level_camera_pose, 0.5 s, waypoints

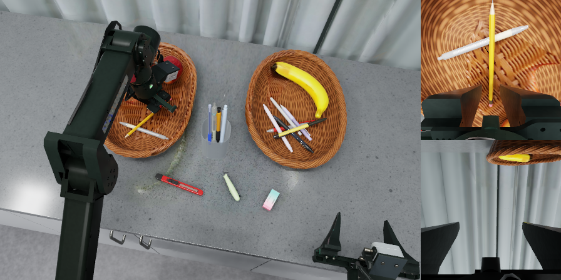R 284 600 114, 18 6 98, -98 0 18, 84. L -146 726 441, 6 100 6, -77 1 64, 27. Camera 775, 1 90 43, 100 -1 0
R571650278518506598402500518084 L464681360506600506423501564027

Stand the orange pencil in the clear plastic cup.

L464688360506600506423501564027
